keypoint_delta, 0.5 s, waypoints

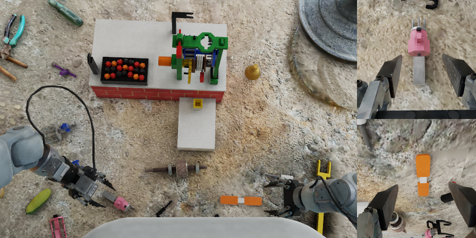R 244 1134 75, -48 87 2, -4 1 -100, 63. L -198 1151 80, 58 74 -34, -50 0 -87, 51. Camera 1201, 0 97 26, 100 0 0

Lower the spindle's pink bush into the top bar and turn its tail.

R500500500500500504499500495 L526534491498503505496502496
